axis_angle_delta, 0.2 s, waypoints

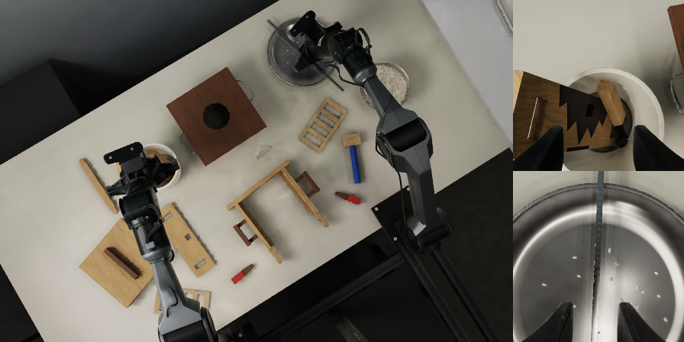R 567 -303 71, 40 10 -91, 26 -97 1, 26. L 481 207 216, 46 -7 -89, -16 -99 0, 41. Camera 247 52 1331, 8 -5 -100, -52 -86 0

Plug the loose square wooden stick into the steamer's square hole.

right position: 0.0 0.0 0.0; gripper: 2.6
left position: 0.7 4.5 1.9; rotation: 0.09 -0.44 0.89 3.4; gripper: 4.2
